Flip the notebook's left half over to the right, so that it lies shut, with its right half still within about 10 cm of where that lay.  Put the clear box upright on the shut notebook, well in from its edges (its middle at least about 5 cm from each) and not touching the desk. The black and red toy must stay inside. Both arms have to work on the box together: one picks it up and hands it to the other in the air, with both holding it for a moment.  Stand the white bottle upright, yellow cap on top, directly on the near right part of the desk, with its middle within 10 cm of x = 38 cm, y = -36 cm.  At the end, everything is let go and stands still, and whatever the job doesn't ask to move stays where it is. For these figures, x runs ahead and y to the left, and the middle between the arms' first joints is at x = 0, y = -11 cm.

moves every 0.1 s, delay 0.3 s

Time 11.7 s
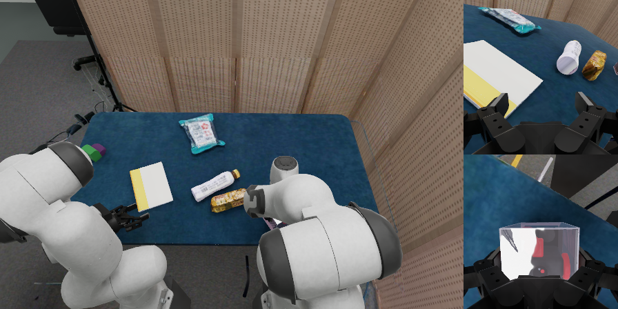C556 R550762354509599491413504451085e539615279 L416760359568540561573464442085e408620310

R495500502499499503500 L496486490
R495500502e499500502 L498488491
R495500502e498500501 L500489492
R496499503 L502491493
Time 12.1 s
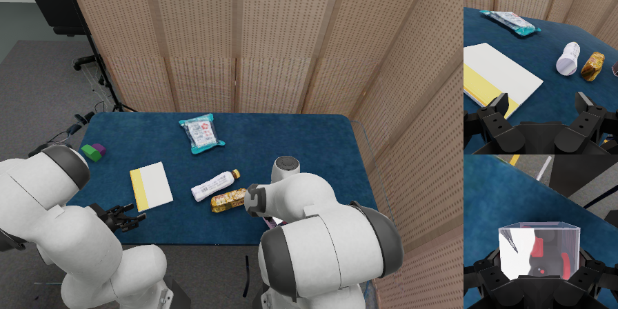C556 R550762354508599491413502451085e539615280 L414757358568540561573464442085e408619307

R497499503 L503492493
R498498503 L503492493
R498498503 L503492493
R498499503 L503492493
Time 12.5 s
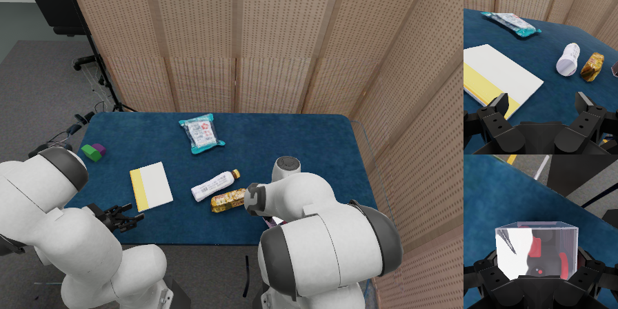C556 R549762354506599491413501451085e539615280 L413757358568540561573464442085e408619305

R498499503 L503492493
R498499503 L503492493
R498499503 L503492496
R498499503 L502491499
R498499502 L502493501
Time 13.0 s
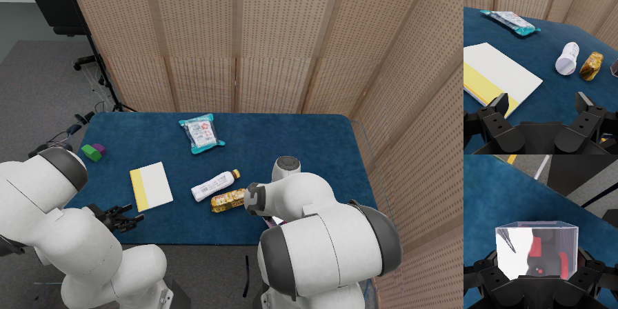C556 R549762354506599491413501451085e539615280 L413757357569541560573463442085e408618304

L501495502
L500497502
L500498502
L500498502
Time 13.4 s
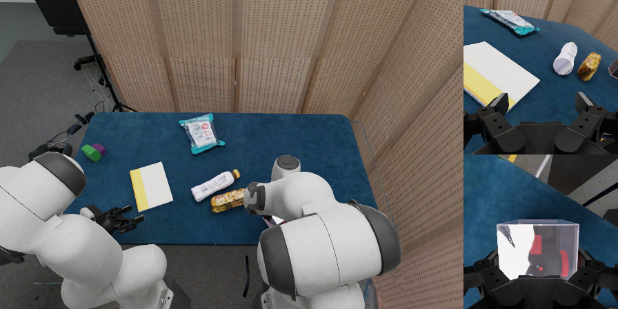C556 R549762355506599491413501450085e539615280 L414755355568541560573463443085e409617301

L500498502
L500498502
L500498502
L500498502
L500498502
L500498502
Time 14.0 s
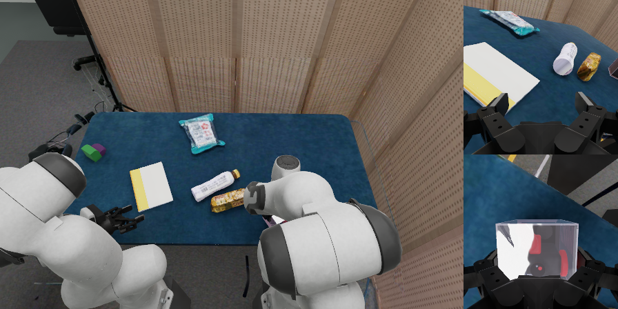C556 R549762355506599491413500450085e539615281 L414755356568541560573463443085e409617300

hold
hold
hold
hold
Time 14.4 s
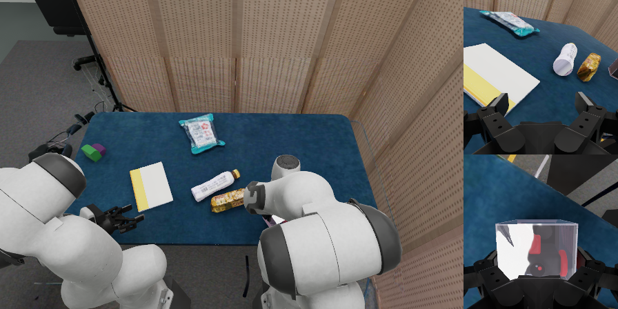C556 R549762355506599490413500450085e539615281 L414755356568541561573463442085e409617300

hold
hold
R500499500501500500460 L501494502500504501500
R500499500501500500460 L502487504502508503500
R500499500500500500460 L503475514504514505500
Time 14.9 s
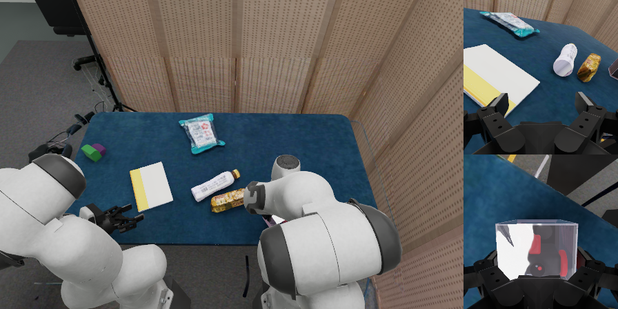C556 R549762355506599490413500450085e539615281 L414754356568540561573463442085e410617299

R501499500500500500460 L503465524507518507500
R501499500500500500460 L502471523506514506500
R500492500501499500460 L506473529506516507500
R500485500 L510477531506518508500
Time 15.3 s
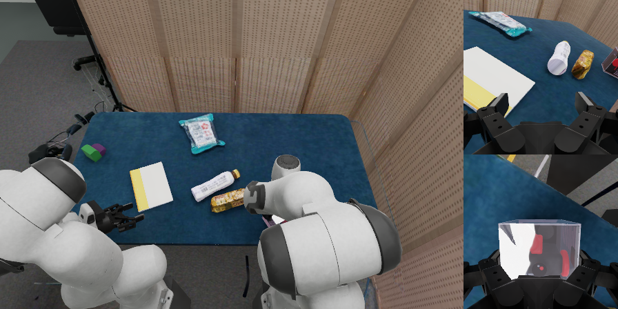C556 R549762355505599490413500450078e539615281 L415751356573541555568466435085e411616296

R501485500 L509485525504515506500
R497471502501496499490 L509488528504516506500
R493459504502494498490 L510490529504517507500
R491455505503493498490 L510492528504517506500
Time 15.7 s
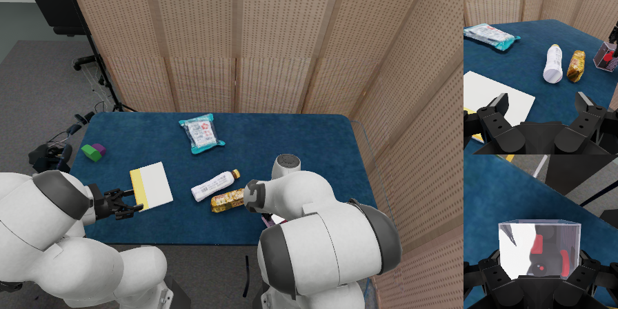C556 R548762355504599489413498450078e539615280 L417742364578543546559475423085e415615290

R482454509505491497490 L512494530504517506500
R475458510505489497490 L513497530504518505500
R471463511504489498490 L513500530504518505500
R465469512503489498490 L515504530503519505500
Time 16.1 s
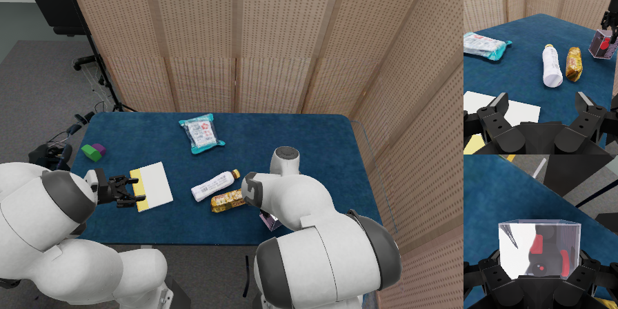C556 R545754356504599487416496446078e537616274 L420738372581547536548484414085e416615291

R462474514503489499490 L516508531504520505500
R461478515502489499490 L517510530504520505500
R459482516502489499490 L520515529504520505500
R457485517501489499490 L523518528504520505500
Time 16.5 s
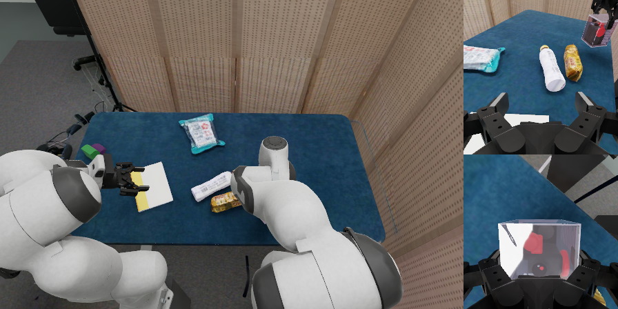C556 R536745360506599490423498436078e536617267 L424734381582551526536491407085e417615295

R457489517501489499490 L524520526504519504500
R456493518500489499490 L526524521504515503500
R456495519500490499490 L526527517503512501500
R457496520499490498490 L525529514502509501500
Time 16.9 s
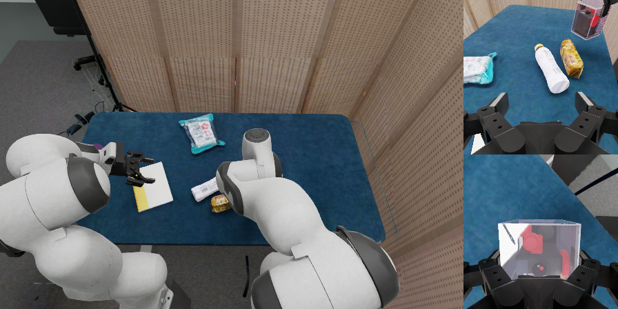C556 R524739365507599493431500427078e535617267 L430734389582556515520496402085e419616302

R458497521499490497490 L520526511502505499500
R458498522500490497490 L516521511502503498500
R459499523500490497490 L512518510502501498500
R459499524500490497490 L508514509502500498500
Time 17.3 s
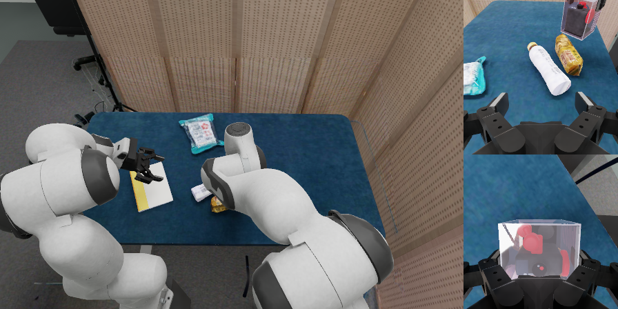C556 R510737369506600494441499420078e536616273 L437739392581559506509498400085e420617309

R458500525501491497490 L506512509502500498500
R459500525501491497490 L505510508502500497500
R458501525501491497490 L505510508502500497500
R458501525500491497490 L505510508502500497500
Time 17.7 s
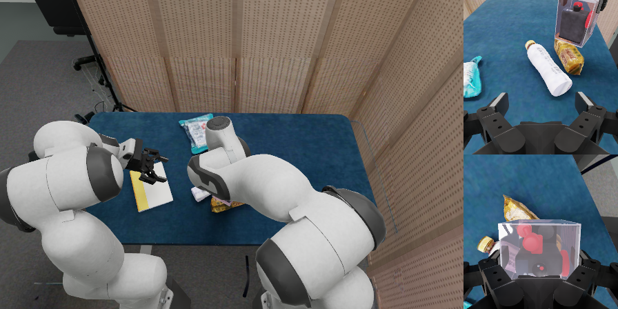C556 R496736374507600495451499413078e537615284 L440741392580560505508498400085e421618312

R458502525500491498490 L505510508502500497500
R456502526501492498490 L505510508502500497500
R454503526501492498490 L505510508502500497500
R454504524501492498490 L504510506502500498500
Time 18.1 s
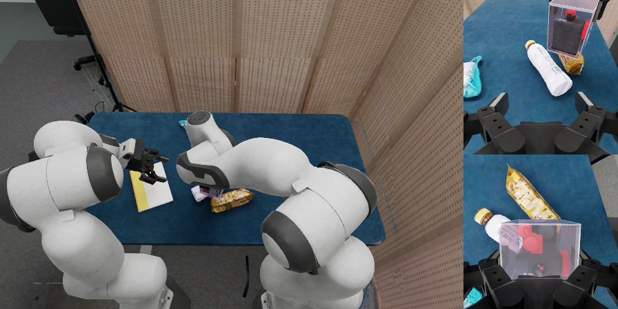C556 R483736380508600496462499408078e540616297 L440741392580560505508498400085e421618312

R454505522501495498490 L502509505
R458505522502498497490 L500505503
R464505521502500497490 L499501502
R471505520503500497490 L499499502
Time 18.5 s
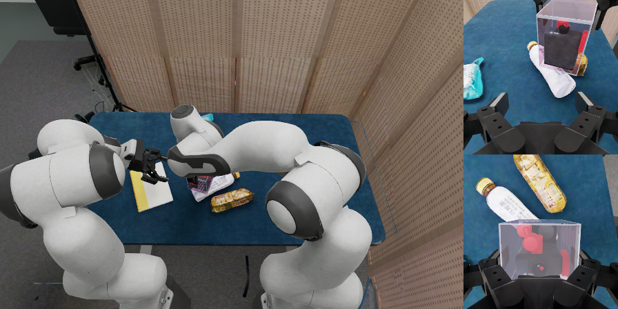C556 R471736385508600496471498404078e542620312 L441743394581558506508499400085e421619314

R477504518503500496490 L499498501
R482503516504501496490 L499498501
R485502514504501496490 L499498501
R487501513505502496490 L499498501
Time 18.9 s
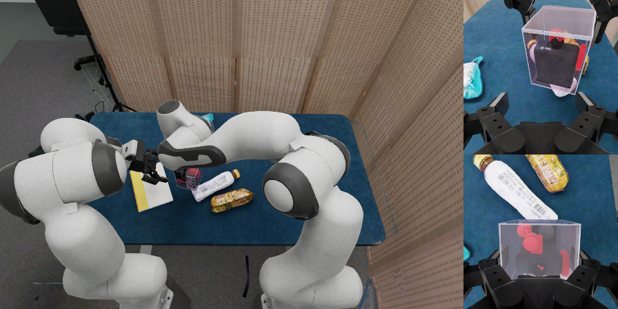C556 R460736389507600494474496404078e541626323 L441744394581558506508499400085e422620316

R489501513505502496490 L499498500
R490501512505502496490
R490502512505501496490
R491502512506501496490
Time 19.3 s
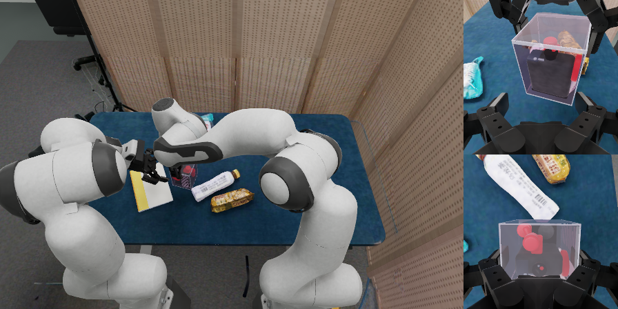C556 R456737391507599493474495404078e539629327 L441744394581558506508500400085e422620316

R493502511506501496490
R496501509506502496490
R498501508505502495490
R499500508506502495490
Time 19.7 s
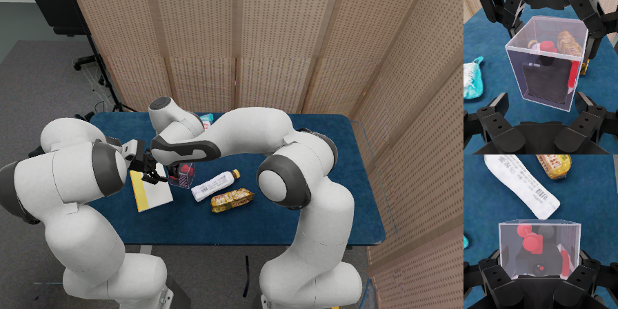C556 R453737392507600493474495404078e538630329 L441744395581558506508500400085e422620316

R499500508506501496490
R499500508506501496490
R499500508506501496490
R499500508506501496490 L502499499
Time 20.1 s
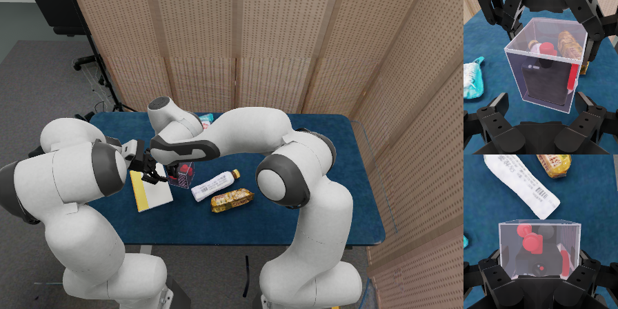C556 R453737392507599492474494404078e538631330 L441744395581558506508500400085e421620316

R499500508506501496490 L502499499
R499500508506501496490 L501499499
R499500507505501497490
R499500504503501498490
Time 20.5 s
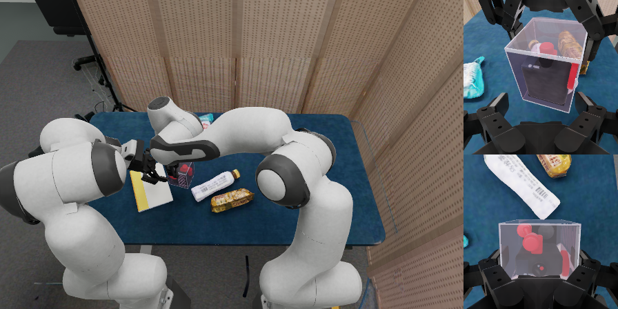C556 R453737392507599493474495404078e538631330 L441744395581558507508500400085e421620316

R500500503
R502500503
R502501503
R502501502
